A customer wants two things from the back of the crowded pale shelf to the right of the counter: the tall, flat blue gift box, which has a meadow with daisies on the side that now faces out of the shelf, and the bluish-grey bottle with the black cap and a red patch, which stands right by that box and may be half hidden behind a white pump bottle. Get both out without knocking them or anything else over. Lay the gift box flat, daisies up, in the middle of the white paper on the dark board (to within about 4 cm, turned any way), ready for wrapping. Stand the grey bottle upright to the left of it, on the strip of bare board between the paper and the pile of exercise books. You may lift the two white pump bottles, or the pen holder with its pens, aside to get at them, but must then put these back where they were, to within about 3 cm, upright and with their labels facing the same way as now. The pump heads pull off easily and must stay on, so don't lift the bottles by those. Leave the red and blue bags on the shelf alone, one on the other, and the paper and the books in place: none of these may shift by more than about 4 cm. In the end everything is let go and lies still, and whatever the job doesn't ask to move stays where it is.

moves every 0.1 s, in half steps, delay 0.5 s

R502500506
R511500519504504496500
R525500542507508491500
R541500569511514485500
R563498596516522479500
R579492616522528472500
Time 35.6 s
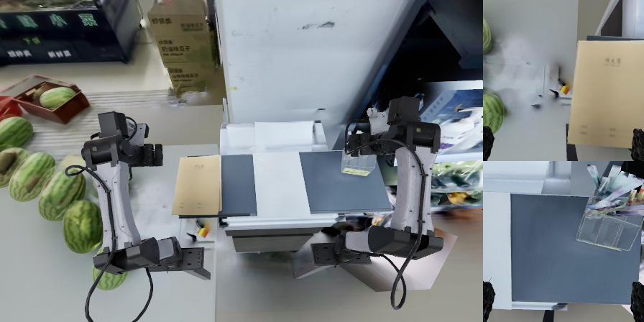C560 R599670359502588548600496503094 L419669347500587550600498504094

R594482633530534466500
R607472646537538463500
R618466656543544461500
R626462657547550458500
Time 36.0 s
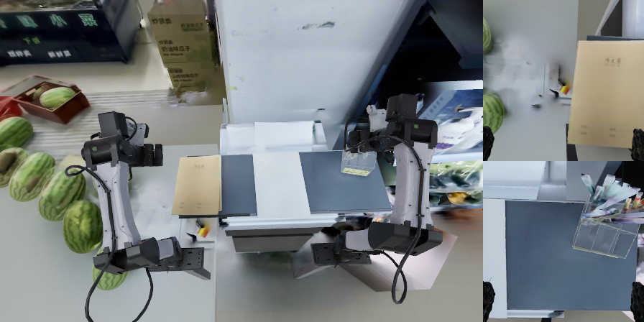C560 R601672364505587549600493501094 L419669347500587550600498504094

R632458655551554458500
R633456647555558458500
R634454634559560458500
R631452621561562459500
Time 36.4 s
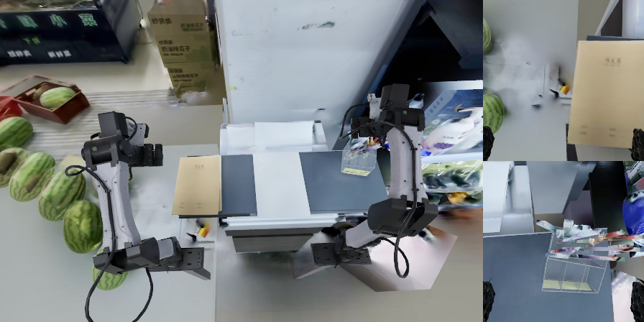C560 R612676383523582553597481488094 L419669347500587550600498504094

R626452605563564461500
R619454589564564465500
R609456570564562467500
R600460553562560471500
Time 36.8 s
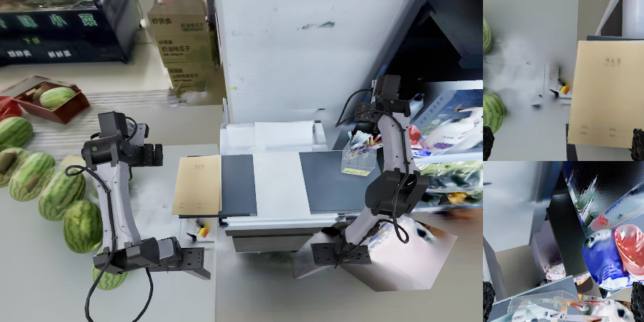C560 R628678405547567557588468465094 L419669347500587550600498504094

R589464536560558473500
R578468522556554476500
R565472511553548480500
R554474504547542482500
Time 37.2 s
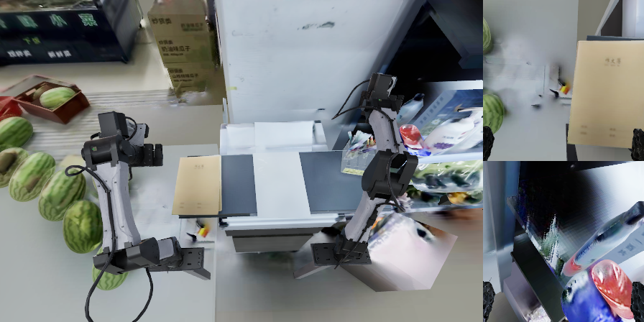C560 R643681421570546554570465438094 L419669347500587550600498504094

R546472499541536487500
R536470493533528490500
R527470492525522492500
R521472490520516495500
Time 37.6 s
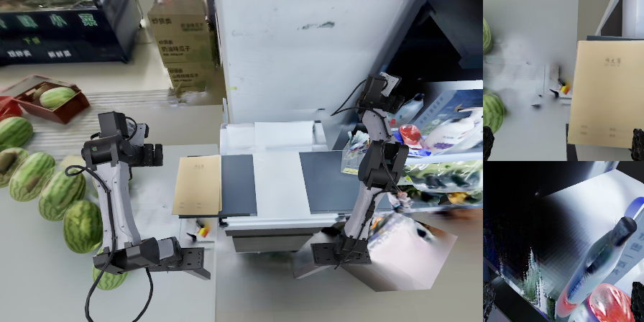C560 R654684428585527544551473419094 L419669347500587550600498504094

R520478493514514495500
R518484495512512497500
R518486495510510497500
R516488495510510497500
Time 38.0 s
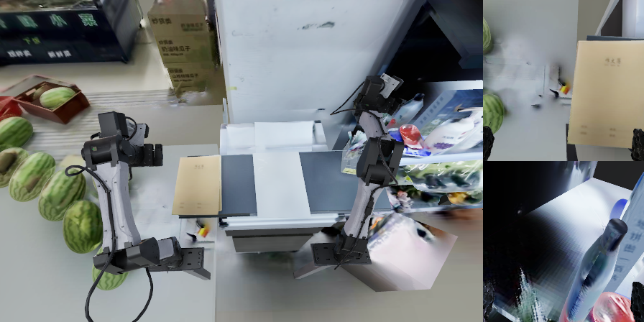C560 R658684428591517537540482410094 L419669347500587550600498504094

R516488495508510497500
R516488495508510497500
R516490495508510497500
R516490495508510497500
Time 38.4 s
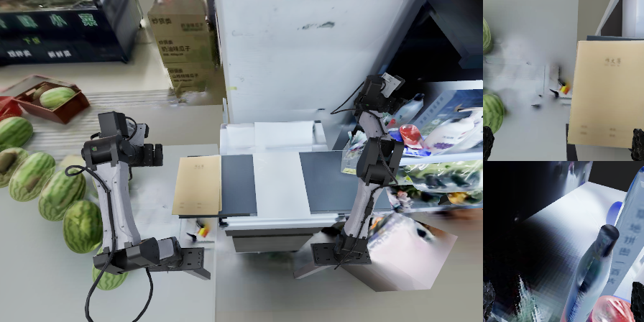C560 R658682428592515536538484409094 L419669347500587550600498504094

R516490495508510497500
R516490495508510497500
R516490495508510497500
R514490497506508498500
R510494497504506498500
R504496498
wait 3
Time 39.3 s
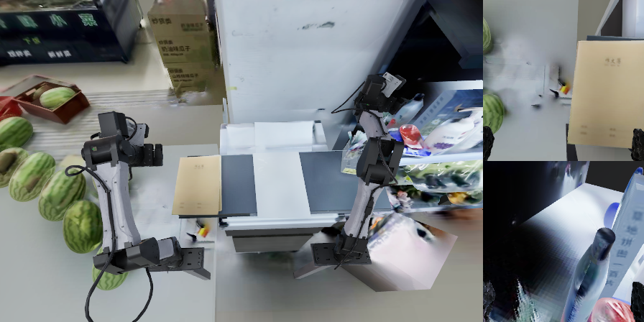C560 R659681428593514534535486408094 L419669347500587550600498504094

hold
R506502500502500500500
R512502499502502500500
R526502494504506500484
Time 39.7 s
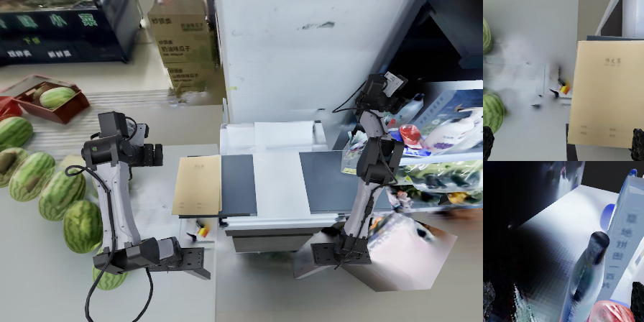C560 R660681427594513532533487407094 L419669347500587550600498504094

R539502491506510500484
R553500486510512497478
R559496486512514497486
R559496488516516497486
R558496494516518497493
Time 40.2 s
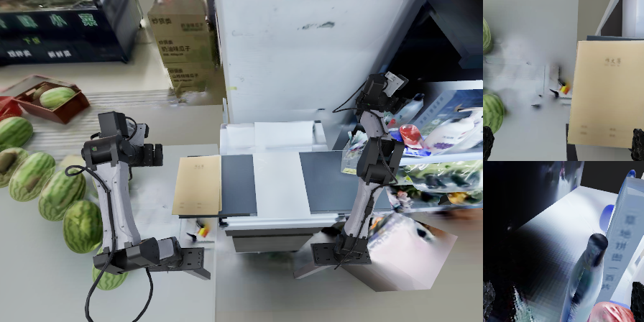C560 R661680427594512531533488406091 L419669347500587550600498504094

R548500498516516497495
R542504501512514497500
R534504501508510499500
R528502502506506500500
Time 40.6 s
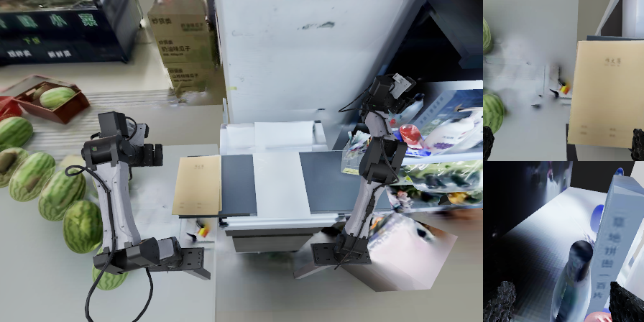C560 R669681425596510525526491404064 L419669347500587550600498504094

R522502500
R516504499
R508508501496500502460
R502508504496498502460
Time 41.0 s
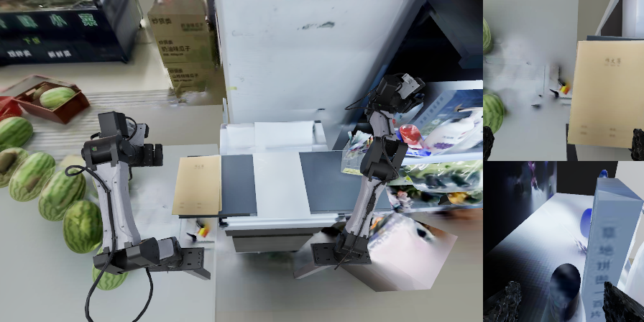C560 R678681424598506517517498402058 L419669347500587550600498504094

R500510504496498502462
R498512504494498502479
R498512504494498502480
R498512504494498502481
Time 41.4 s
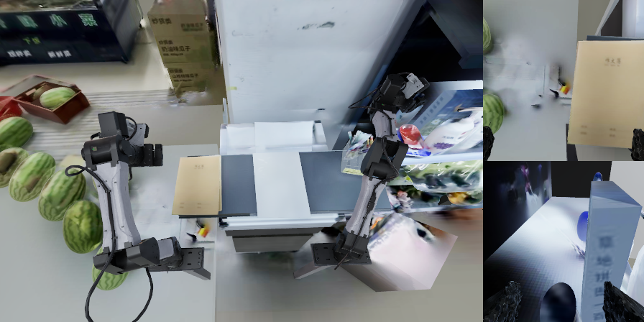C560 R681680424599505515515502401048 L419669347500587550600498504094

R498512504494498502481
R496506504
R494498502498498502490
R488480501500496500490
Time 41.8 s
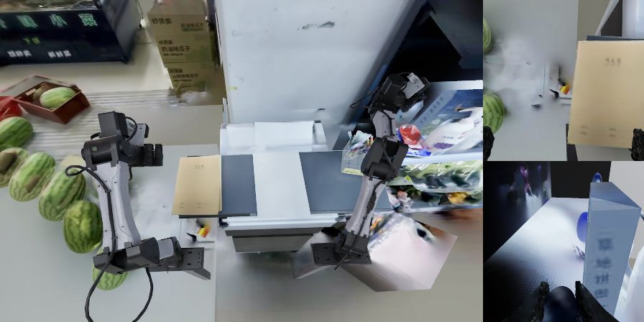C560 R682680424599505515514502401020 L419669347500587550600498504094

R482462499504496500490
R474436496508494497490
R467412492514494495490
R461388487518492495490
R453362483521490492490
R453364483521490492490
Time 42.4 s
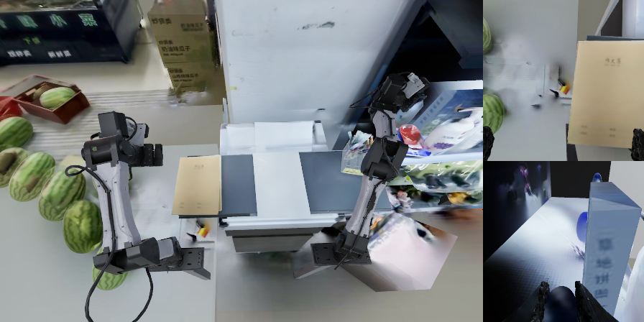C560 R682680424599505514514502401020 L419669347500587550600498504094

R457366483523492492490
R451348482529490492490
R458348477531492490490
R464348475531492490490
R468350474533494490490
R474350472533494490490
R476350472533496490490
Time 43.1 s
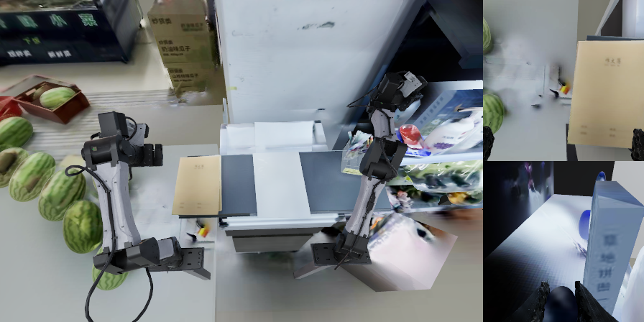C560 R679680425598507516516499401020 L419669347500587550600498504094

R476350472535496489490
R476348472535496489490
R476348472535494489490
R476348472535494489490
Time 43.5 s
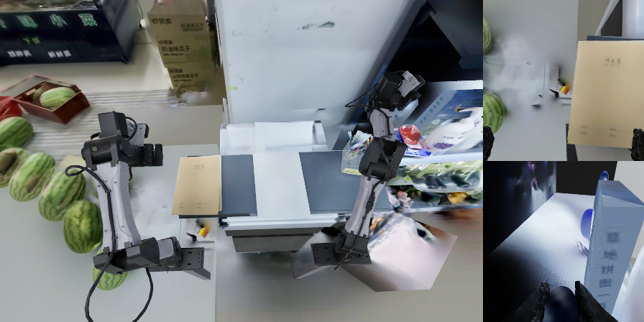C560 R677680426598507517517498402020 L419669347500587550600498504094

R476348472535496489490
R476350472535494489490
R476350472535494489490
R476350474535494489490
R500500500500500500490
hold
R498494500
R494494502
R486454495510498497490
